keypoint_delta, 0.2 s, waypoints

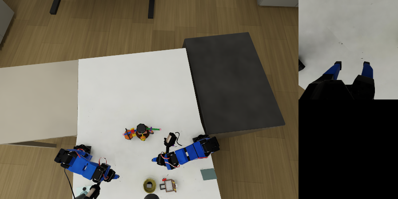R 36 823 -28, -30 95 -11, 94 27 -22, 37. L -186 801 -75, 3 100 -2, 86 -4 -51, 45. Camera 894, -1 94 33, 100 1 0

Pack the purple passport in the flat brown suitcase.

R507500511499500496509503511 L500500500504500498496500502
